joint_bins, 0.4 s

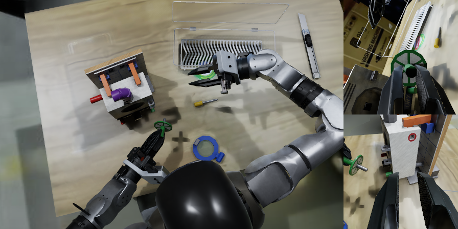R joints -19 -84 23 -9 70 -2 49, 270 -126 160, 34 89 -29, 93 -36 -2, 18. L joints -24 74 -61 -42 12 -3 13, 189 1 111, 45 -88 -14, -55 -15 -82, 11. Camera 100 19 931, 15 -8 -99, -46 -89 0

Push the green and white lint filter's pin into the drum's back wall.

150 130 128 118 123 106 113 57 153 131 130 122 163 155 163 0
